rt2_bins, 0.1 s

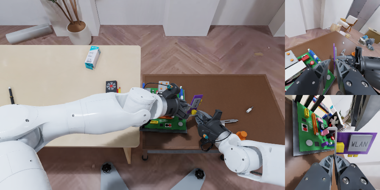R 442 -152 88, 79 41 -44, 57 -25 78, 3. L 438 -85 165, 39 -71 -58, -73 -63 28, 18. Camera 85 64 814, 51 3 -86, 5 -100 0

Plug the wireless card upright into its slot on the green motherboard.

0 128 131 127 131 128 128 255 128 128 128 128 128 128 197
